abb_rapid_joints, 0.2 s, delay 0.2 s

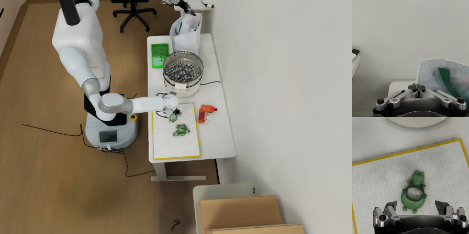R joints 26 33 -86 78 36 -22 -50, 504 -325 97, 7 25 -97, 96 -27 0, 75. L joints 123 42 -62 -75 -124 15 -9, 730 433 300, 73 1 -68, -1 -100 -4, 3. Camera 469 -1011 1415, 4 45 -89, 100 -8 0
T_ROB_R: MoveAbsJ [25.9,32.5,-85.7,78.0,35.8,-21.9,-49.9], vmax, fine, tool0;
T_ROB_R: g_MoveTo 75.1;
T_ROB_L: MoveAbsJ [122.7,41.6,-62.5,-74.6,-124.4,15.0,-9.3], vmax, fine, tool0;
T_ROB_L: g_MoveTo 2.9;

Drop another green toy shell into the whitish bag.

T_ROB_R: MoveAbsJ [22.9,33.8,-85.9,76.3,36.5,-20.1,-47.3], vmax, fine, tool0;
T_ROB_R: g_MoveTo 73.6;
T_ROB_L: g_MoveTo 0.0;
